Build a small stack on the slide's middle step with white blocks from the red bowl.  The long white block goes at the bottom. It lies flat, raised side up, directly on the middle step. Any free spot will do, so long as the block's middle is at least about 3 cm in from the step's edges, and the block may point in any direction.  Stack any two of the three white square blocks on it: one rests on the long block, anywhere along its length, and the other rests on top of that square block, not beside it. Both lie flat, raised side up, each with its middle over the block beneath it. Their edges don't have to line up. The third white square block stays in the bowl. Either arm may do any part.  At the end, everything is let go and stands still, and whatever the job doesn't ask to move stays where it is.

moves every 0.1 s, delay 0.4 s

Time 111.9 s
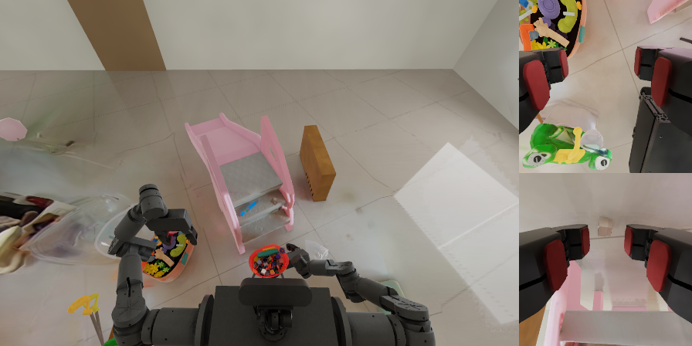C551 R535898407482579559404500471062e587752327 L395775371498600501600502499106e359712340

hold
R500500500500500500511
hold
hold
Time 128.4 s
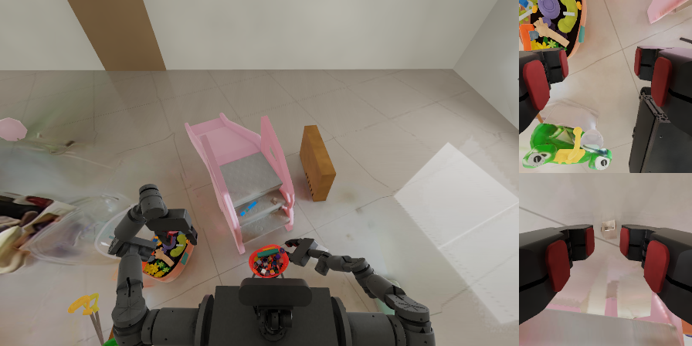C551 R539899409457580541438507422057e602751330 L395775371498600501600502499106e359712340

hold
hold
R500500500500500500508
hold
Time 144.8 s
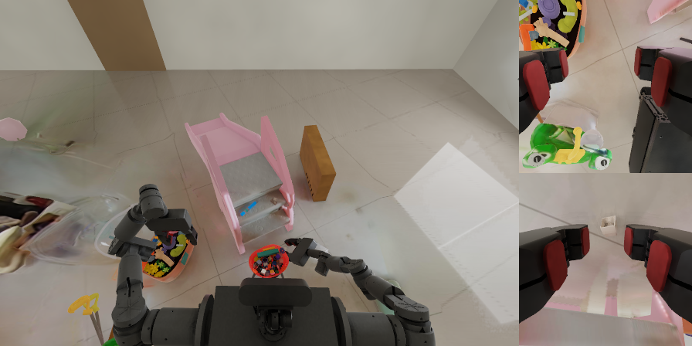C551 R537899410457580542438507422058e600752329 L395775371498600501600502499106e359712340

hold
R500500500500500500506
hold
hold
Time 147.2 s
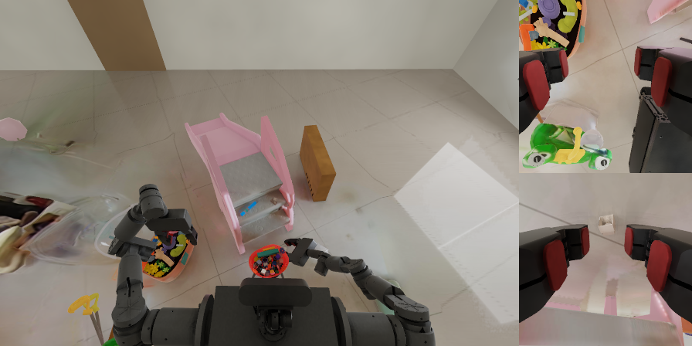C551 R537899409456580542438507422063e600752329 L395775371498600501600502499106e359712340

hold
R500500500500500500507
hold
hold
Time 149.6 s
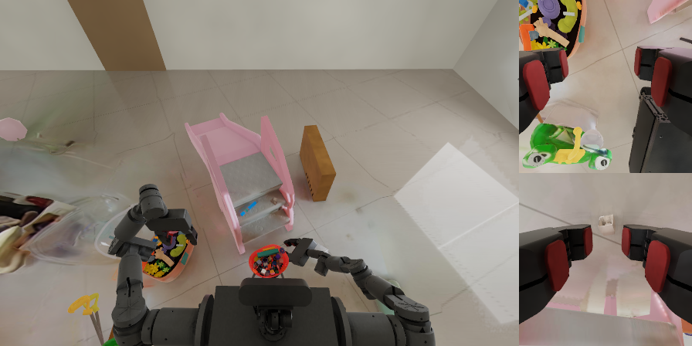C551 R537899409456580542438507422059e600752329 L395775371498600501600502499106e359712340

hold
hold
R500500500500500500509
hold
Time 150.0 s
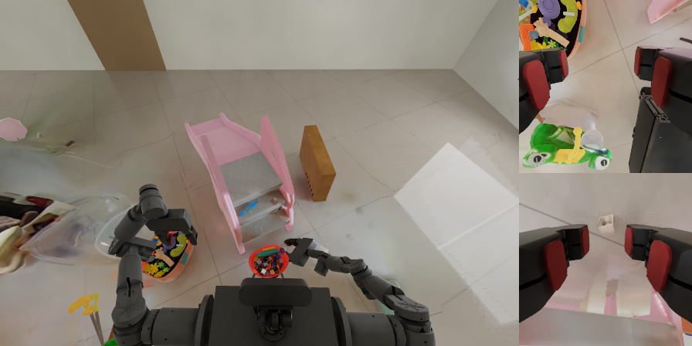C551 R537899409456580542438507422061e600752329 L395775371498600501600502499106e359712340

hold
R500500500500500500511
hold
hold
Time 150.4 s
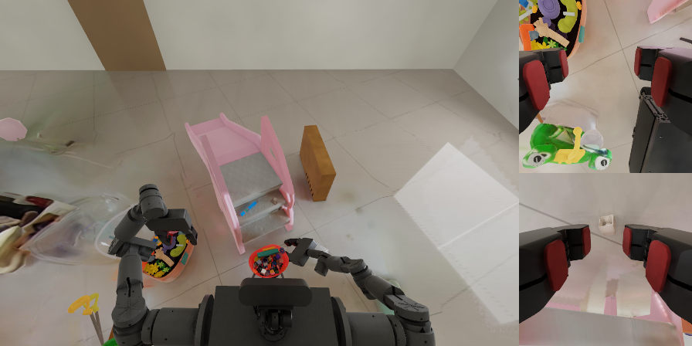C551 R537899409456580542438507422055e600752329 L395775371498600501600502499106e359712340

R500500500500500500511
hold
hold
R500500500500500500508
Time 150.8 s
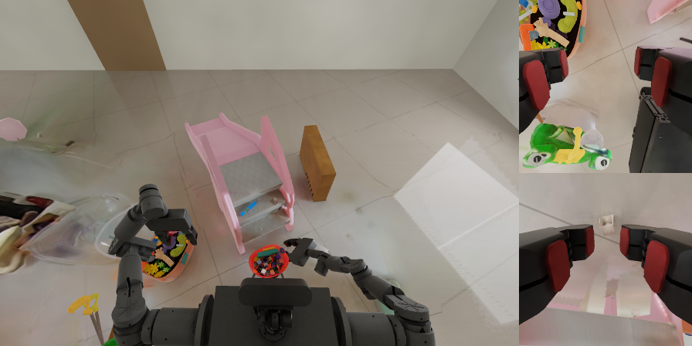C551 R537899409456580542438507422057e600752329 L395775371498600501600502499106e359712340

hold
hold
R500500500500500500507
hold
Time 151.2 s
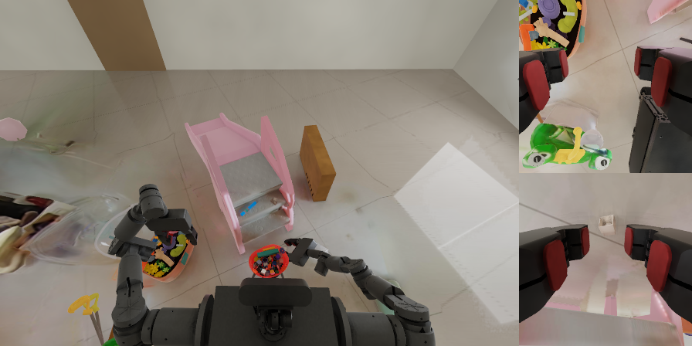C551 R537899409456580542438507422064e600752329 L395775371498600501600502499106e359712340

hold
R500500500500500500508
hold
hold
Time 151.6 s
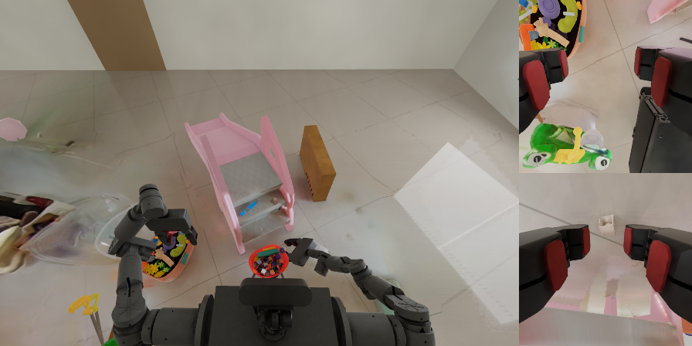C551 R537899409456580542438507422055e600752329 L395775371498600501600502499106e359712340

R500500500500500500507
R500500500500500500506
hold
R500500500500500500506
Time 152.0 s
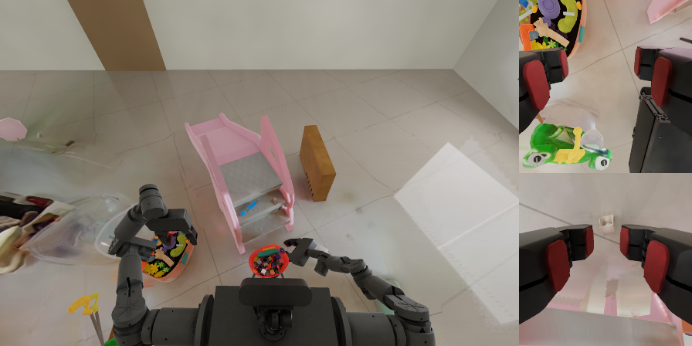C551 R537899409456580542438507422056e600752329 L395775371498600501600502499106e359712340

R500500500500500500506
hold
R500500500500500500505
R500500500500500500507
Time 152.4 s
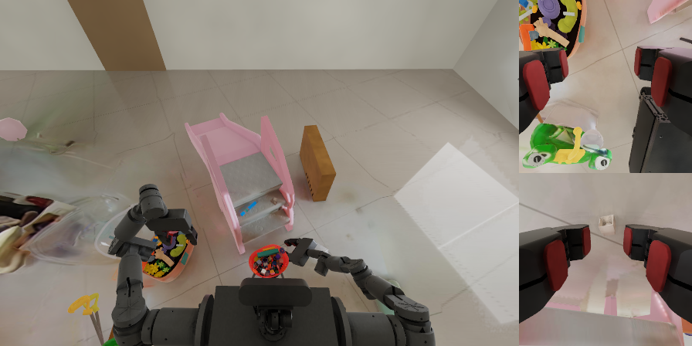C551 R537899409456580542438507422062e600752329 L395775371498600501600502499106e359712340

hold
R500500500500500500505
R500500500500500500508
hold
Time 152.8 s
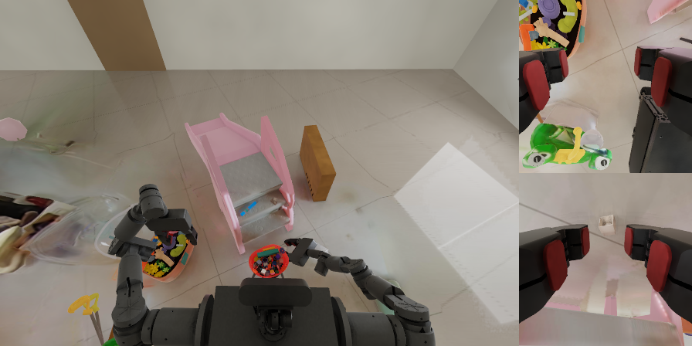C551 R537899409456580542438507422059e600752329 L395775371498600501600502499106e359712340

R500500500500500500505
R500500500500500500507
hold
R500500500500500500505
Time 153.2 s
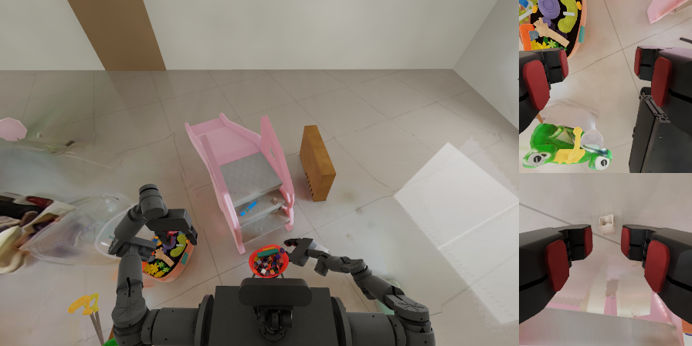C551 R537899409456580542438507422054e600752329 L395775371498600501600502499106e359712340

R500500500500500500508
hold
hold
R500500500500500500507
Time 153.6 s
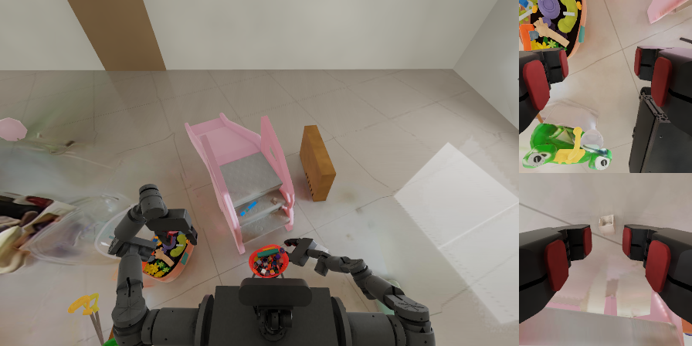C551 R537899409456580542438507422057e600752329 L395775371498600501600502499106e359712340

hold
R500500500500500500505
R500500500500500500508
hold
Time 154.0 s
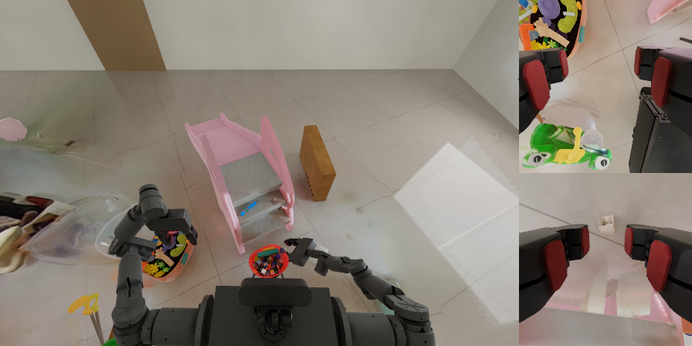C551 R537899409456580542438507422060e600752329 L395775371498600501600502499106e359712340

hold
R500500500500500500510
hold
hold
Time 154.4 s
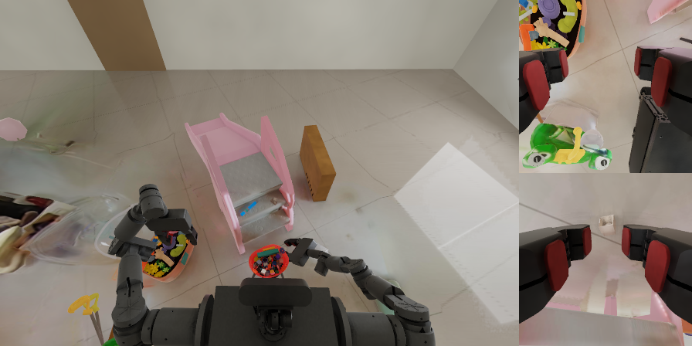C551 R537899409456580542438507422057e600752329 L395775371498600501600502499106e359712340

R500500499500500500508
hold
hold
R500500501500500500510
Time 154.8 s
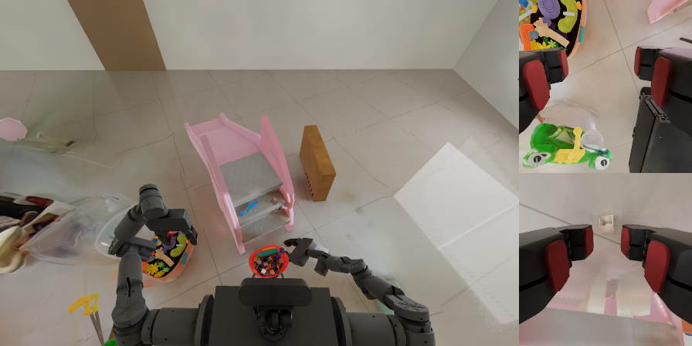C551 R537899409456580542438507422058e600752329 L395775371498600501600502499106e359712340

hold
hold
R500500500500500500508
hold
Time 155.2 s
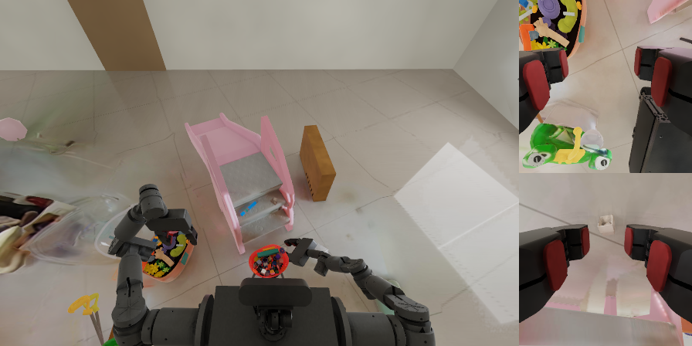C551 R536899409456580541438507422062e600752329 L395775371498600501600502499106e359712340

hold
R500500500500500500507
hold
hold
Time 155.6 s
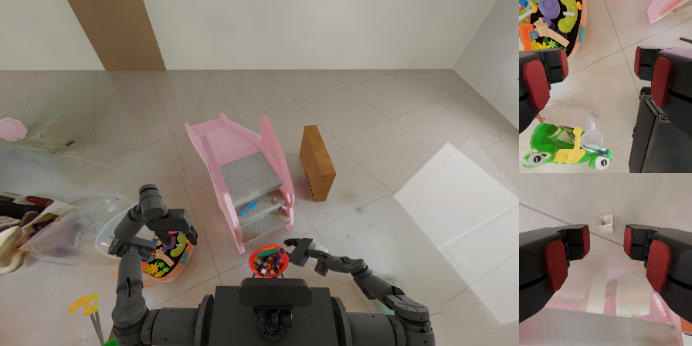C551 R537899409456580541439507421062e600752329 L395775371498600501600502499106e359712340

R500500500500500500508
R500500500500500500505
hold
R500500500500500500507
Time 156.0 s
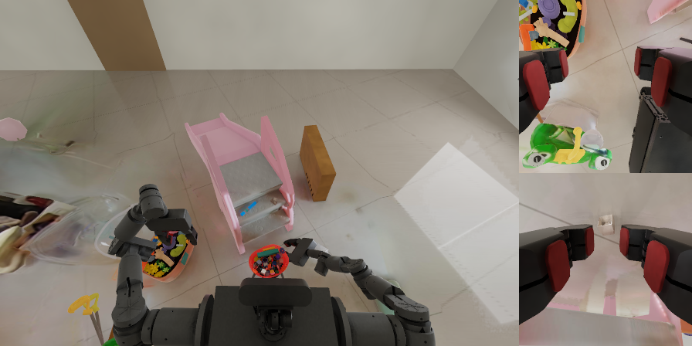C551 R537899409456580541439507421056e600752329 L395775371498600501600502499106e359712340

R500500500500500500505
hold
R500500500500500500505
R500500500500500500506
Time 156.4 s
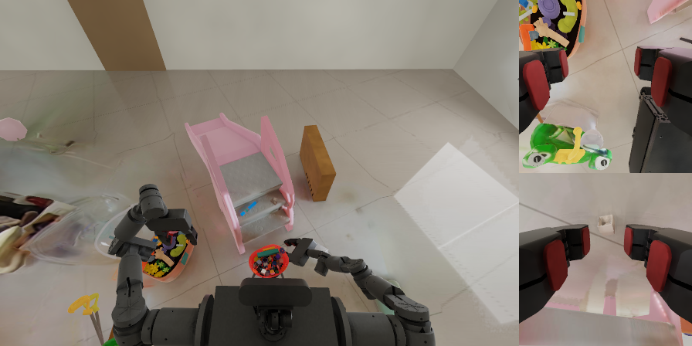C551 R537899409456580541439507421063e600752329 L395775371498600501600502499106e359712340

hold
R500500500500500500505
R500500500500500500508
hold
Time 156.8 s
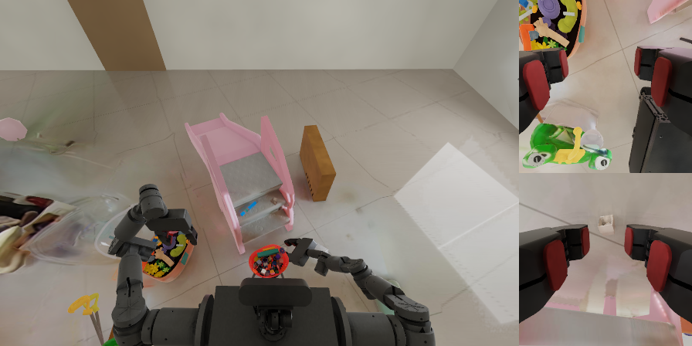C551 R537899409456580541439507421059e600752329 L395775371498600501600502499106e359712340

hold
R500500499500500500507
R500500500
hold
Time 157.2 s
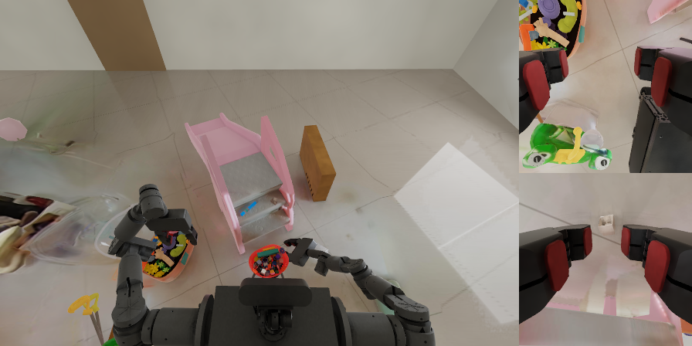C551 R537899409456580541439507421055e600752329 L395775371498600501600502499106e359712340

R500500499500500500508
hold
hold
R500500500500500500509
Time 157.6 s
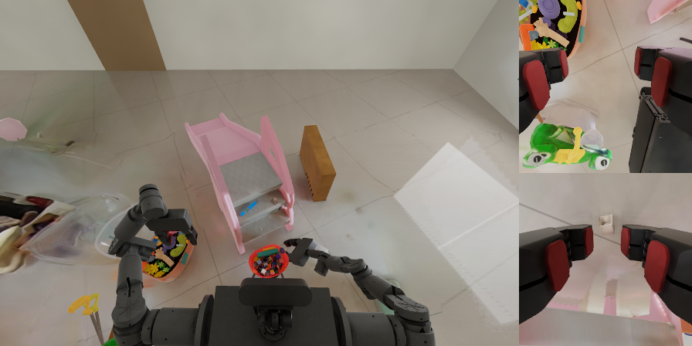C551 R537899409456580541439507421058e600752329 L395775371498600501600502499106e359712340

hold
hold
R500500500500500500510
hold
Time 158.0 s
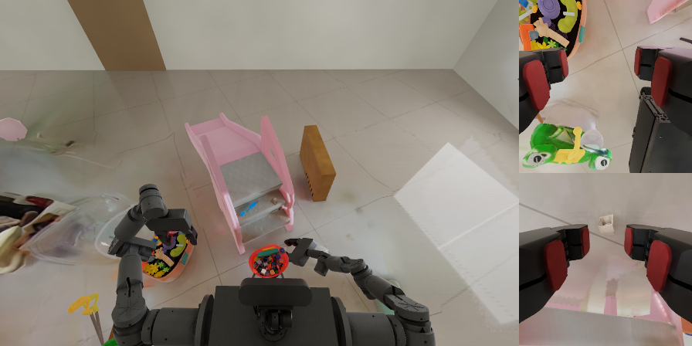C551 R537899409456580542438507422064e600752329 L395775371498600501600502499106e359712340

hold
R499500500500500500511
hold
hold
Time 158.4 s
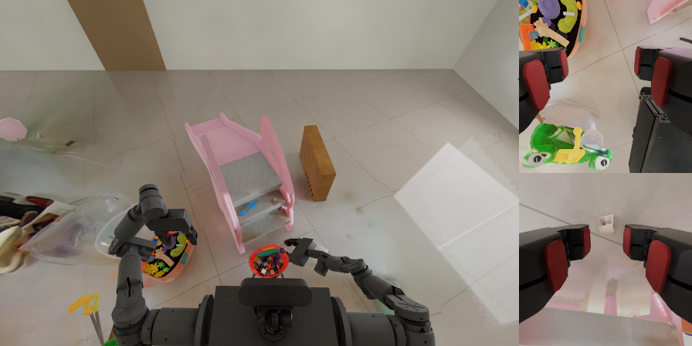C551 R537899409456580542438507422055e600752329 L395775371498600501600502499106e359712340

R500500500500500500510
hold
hold
R500500500500500500509
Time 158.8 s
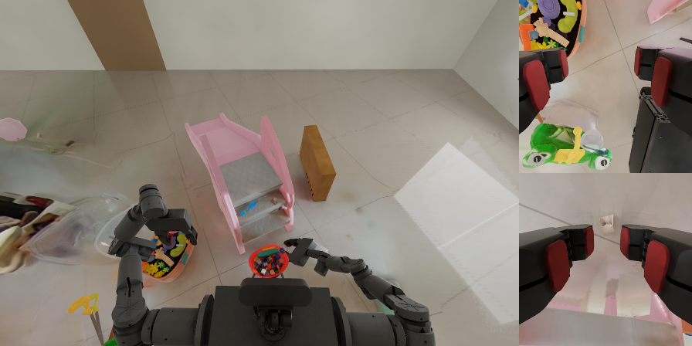C551 R537899409456580542438507422057e600752329 L395775371498600501600502499106e359712340

hold
hold
R500500500500500500508
hold
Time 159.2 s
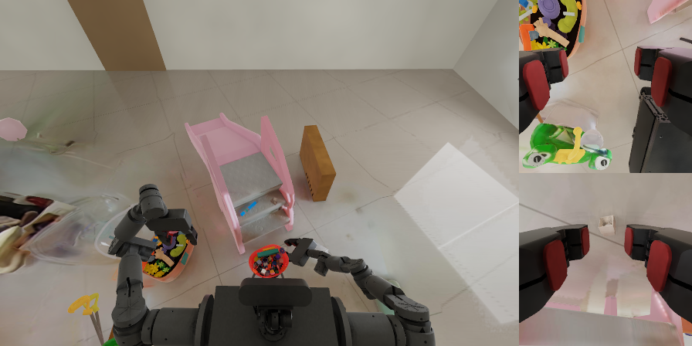C551 R537899409456580542438507422063e600752329 L395775371498600501600502499106e359712340

hold
R500500500500500500508
hold
hold
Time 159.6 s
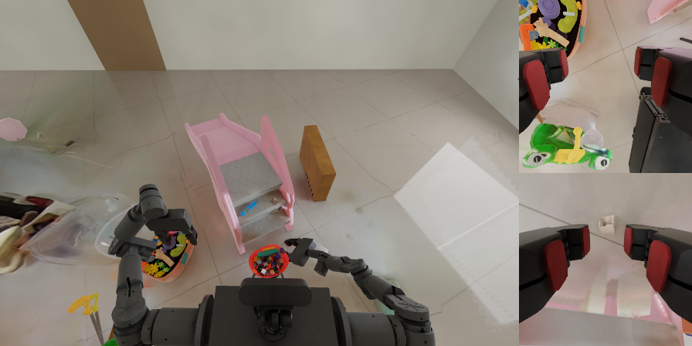C551 R537899409457580542438507422063e600752329 L395775371498600501600502499106e359712340

R500500500500500500507
R500500500500500500505
hold
R500500500500500500506
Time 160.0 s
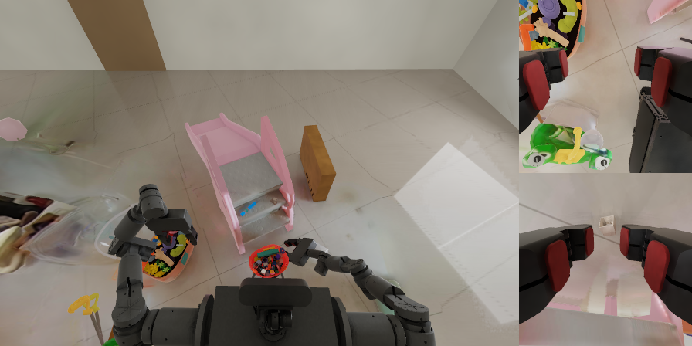C551 R537899409457580542438507422056e600752329 L395775371498600501600502499106e359712340

R500500500500500500506
hold
R501501500500500500506
R500500500500500500507
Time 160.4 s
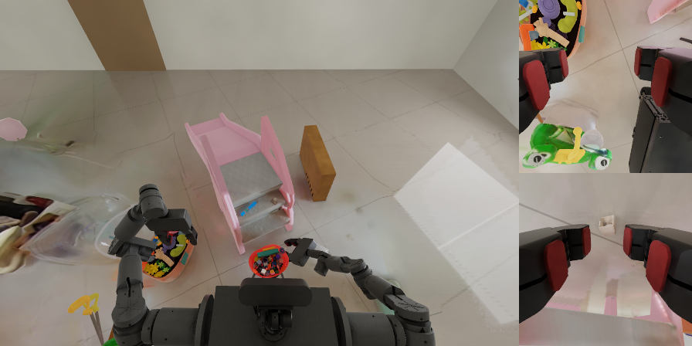C551 R537899409457580542438507422062e600752329 L395775371498600501600502499106e359712340

hold
R500500500500500500505
R500500500500500500507
hold
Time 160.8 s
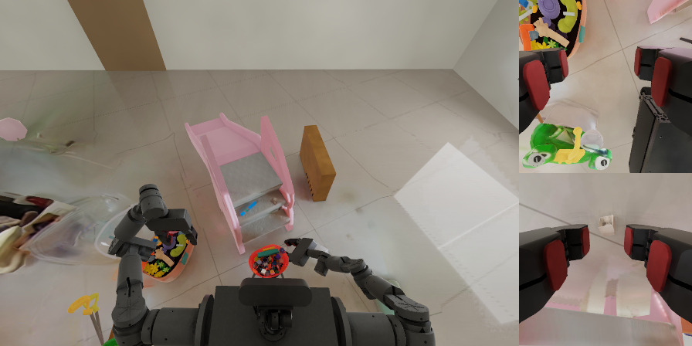C551 R537899409456580541438507422064e600752329 L395775371498600501600502499106e359712340

hold
R500500500500500500508
hold
R500500500500500500505
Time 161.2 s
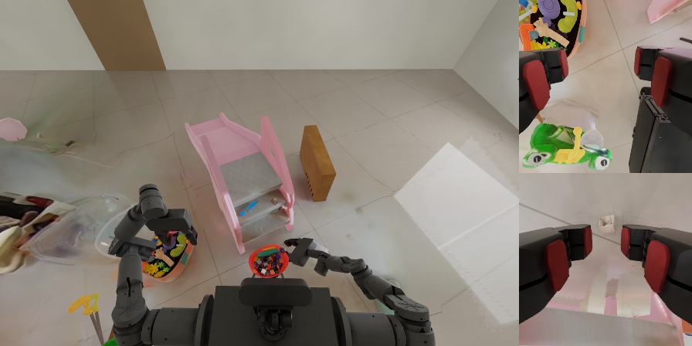C551 R537899409456580542438507422056e600752329 L395775371498600501600502499106e359712340

R500500500500500500506
hold
R500500500500500500506
R500500500500500500507
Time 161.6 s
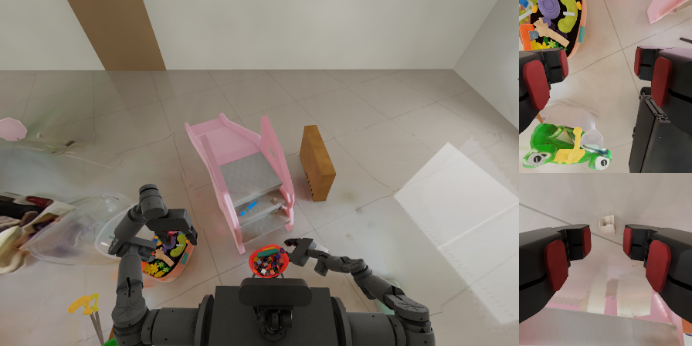C551 R537899409457580542438507422062e600752329 L395775371498600501600502499106e359712340

hold
R500501500500500500506
R500500500500500500506
hold
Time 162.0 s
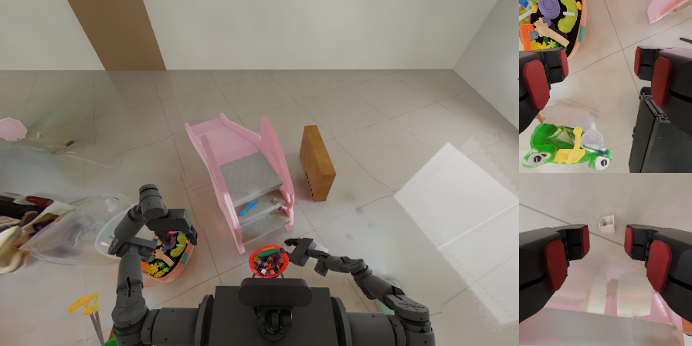C551 R537899409457580542438507422058e600752329 L395775371498600501600502499106e359712340

R502500501500500500505
R500500500500500500507
hold
hold
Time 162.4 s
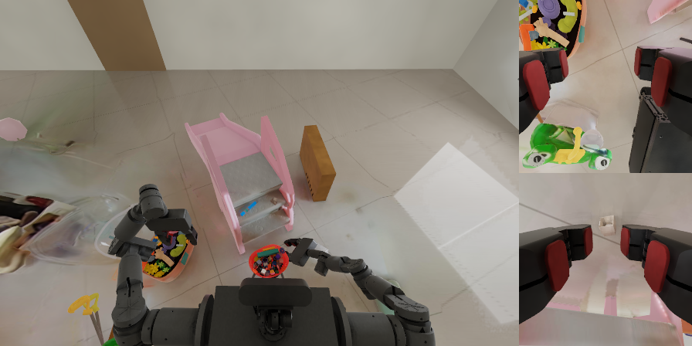C551 R537899409456580542438507422056e600752329 L395775371498600501600502499106e359712340

R500500500500500500508
R500501500
hold
R500501500500500500507
